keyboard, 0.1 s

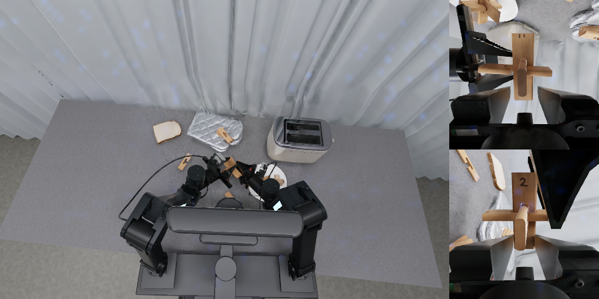R 65 892 308, -65 16 75, 10 -95 28, 27. L 37 854 305, 77 26 59, -63 15 76, 41. Camera 1054, 1 92 39, 100 -1 0

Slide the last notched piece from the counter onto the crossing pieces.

R> x12 L> a3 r1 s3
